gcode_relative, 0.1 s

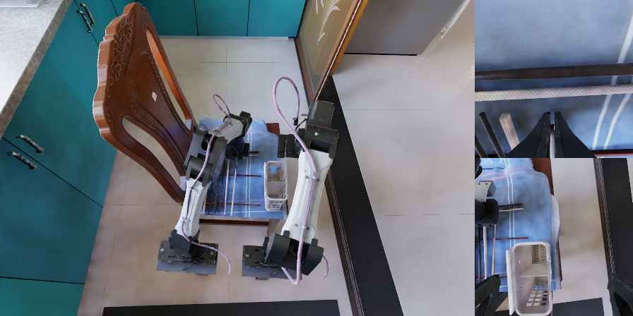R 282 -201 311, 46 -1 -89, -3 -100 0, 90. L 397 -2 18, -7 -2 -100, -2 -100 2, 3. Camera -140 -36 970, 50 3 -87, 6 -100 0

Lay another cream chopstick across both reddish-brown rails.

T2 G91 G1 X-0.3 Y0.1 Z-0.9 A0.0 B0.1 C0.1 S0.0
